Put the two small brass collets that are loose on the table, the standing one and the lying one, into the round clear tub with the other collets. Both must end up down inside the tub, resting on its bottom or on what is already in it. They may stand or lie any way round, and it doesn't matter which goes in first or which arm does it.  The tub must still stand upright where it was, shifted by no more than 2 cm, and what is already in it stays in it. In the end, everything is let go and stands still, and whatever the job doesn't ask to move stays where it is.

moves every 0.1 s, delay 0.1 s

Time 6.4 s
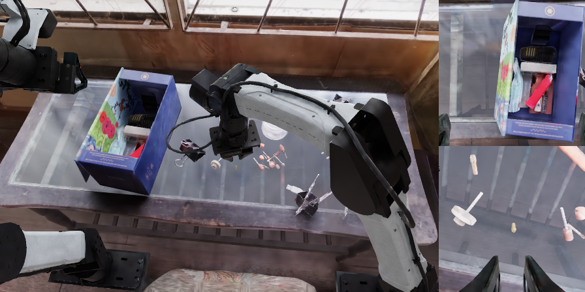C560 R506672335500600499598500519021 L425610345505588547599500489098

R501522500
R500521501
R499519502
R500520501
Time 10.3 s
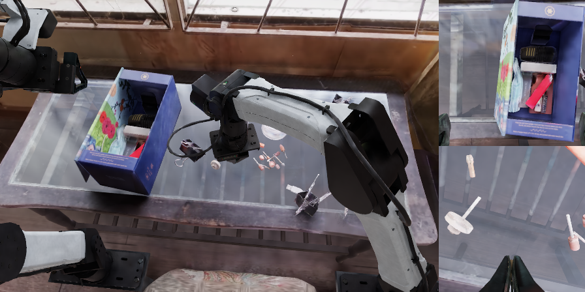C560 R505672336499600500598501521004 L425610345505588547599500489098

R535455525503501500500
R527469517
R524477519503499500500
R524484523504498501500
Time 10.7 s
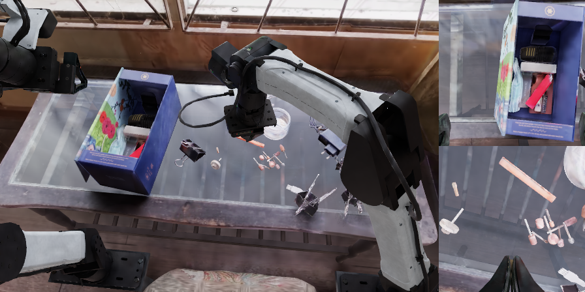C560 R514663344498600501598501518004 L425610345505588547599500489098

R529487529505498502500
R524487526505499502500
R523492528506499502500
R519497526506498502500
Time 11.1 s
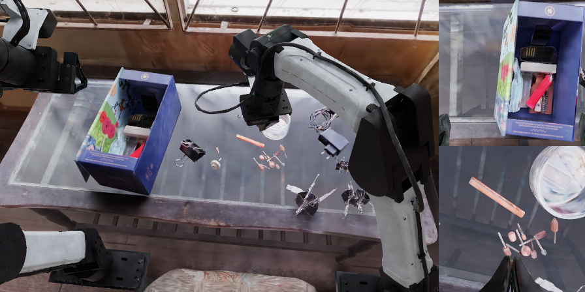C560 R523662351498600502598502518004 L425610345505588547599500489098

R517500525506497502500
R513499520505498501500
R511500519504499501500
R508502516504499501500
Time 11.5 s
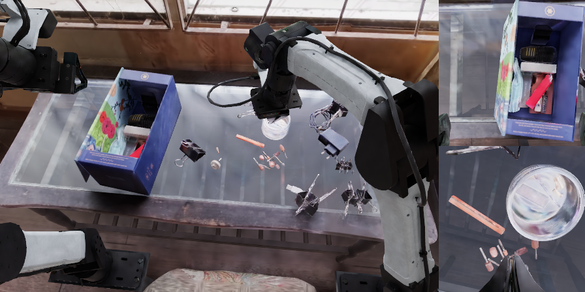C560 R529664357497600505598502519004 L425610345505588547599500489098

R508504515503499501500
R507506513
R507505513
R504503510
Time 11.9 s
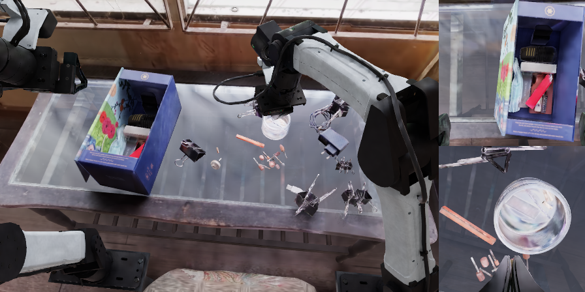C560 R531665360496600507598503520004 L425610345505588547599500489098

R503503508
R503503508
R505503509
R506504509
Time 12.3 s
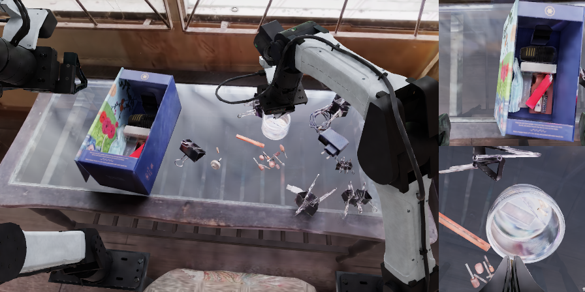C560 R532667362496600507598503521004 L425610345505588547599500489098

R504503507
R502501505
R500500504
R500500504
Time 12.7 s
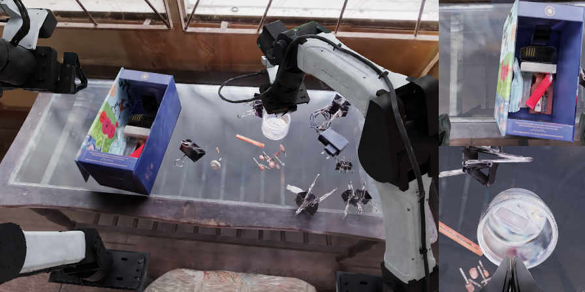C560 R534668363496600508598503521004 L425610345505588547599500489098

R500500504
R500499503
R500498503
R500497504
R499496504
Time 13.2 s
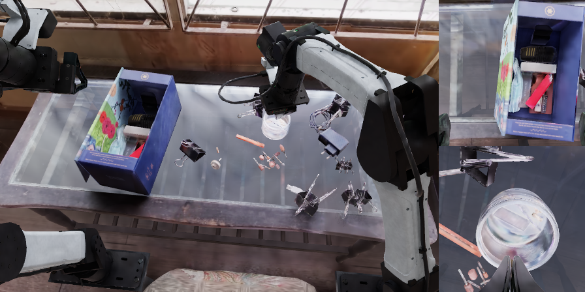C560 R534669363496600507598502521004 L425610345505588547599500489098

R499496503
R500497501
hold
hold
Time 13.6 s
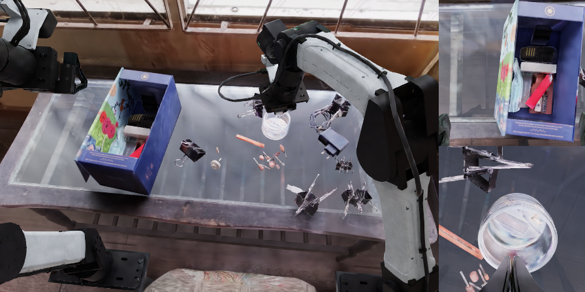C560 R533668364495600508598503520004 L425610345505588547599500489098

hold
R501506500
R503512502
R503520503
R502525503
R501526502
R499523502
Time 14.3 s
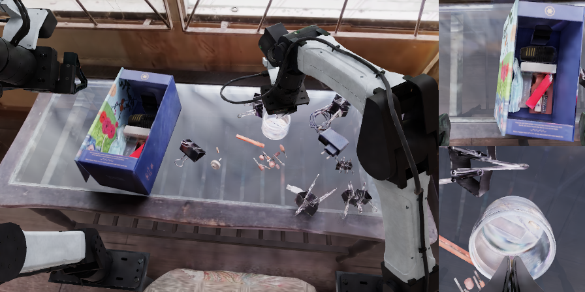C560 R534672365496600508598503520004 L425610345505588547599500489098

R499518502
R499516502
R499515501
R500513500
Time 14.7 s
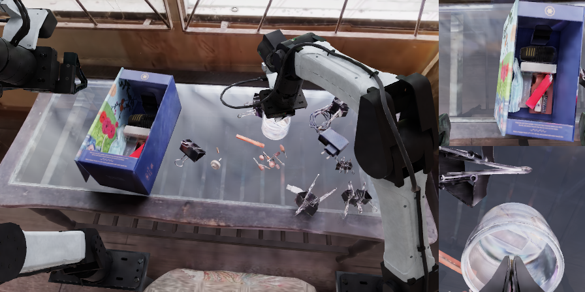C560 R534676365496600508598503520004 L425610345505588547599500489098

R500514500
R500514500
R500514499
R501512498499499499514
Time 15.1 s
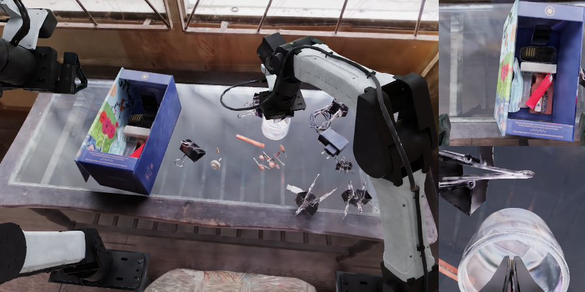C560 R534678366495600509598503520004 L425610345505588547599500489098

R501509498500499499507
R500507498
R500507498
R500505498
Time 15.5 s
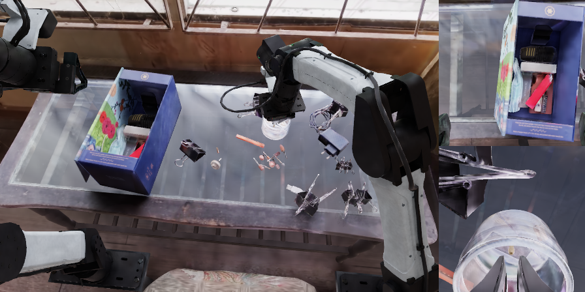C560 R534679366495600509598503520012 L425610345505588547599500489098

R500504498
R500502499
hold
hold
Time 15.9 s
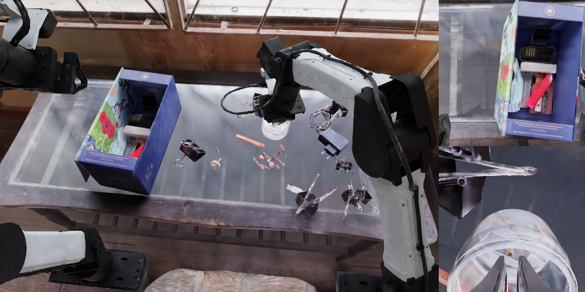C560 R534681365496600508598503520012 L425610345505588547599500489098

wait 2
R501489499
R502478498
R502461496
R502444497
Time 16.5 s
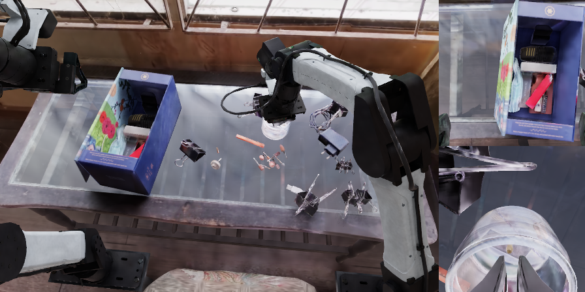C560 R534680365496600507598502520012 L425610345505588547599500489098

R492430493
R484423486501500500500
R472437478500500500509
R463456471498500499509
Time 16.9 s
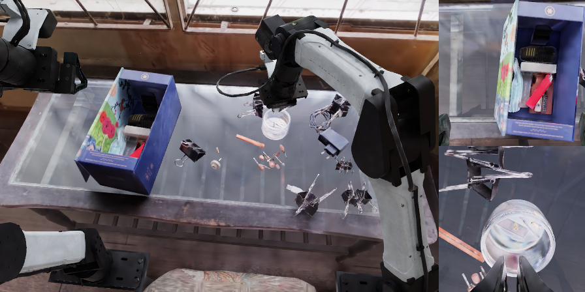C560 R531663366495599510598503521013 L425610345505588547599500489098

R462479466495501498505
R476491475494502497500
R477499480496504498500
R474502482498504499500
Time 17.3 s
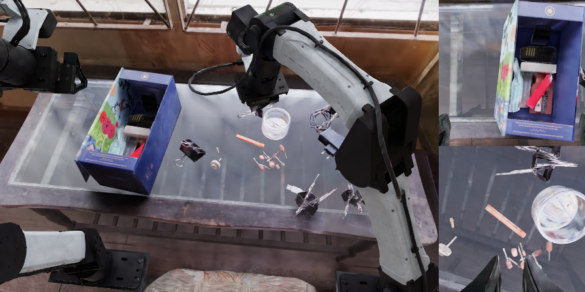C560 R518655359494599509597503525020 L425610345505588547599500489098

R466500481500504500500
R469498485
R467503486501502502500
R469509487501503501500
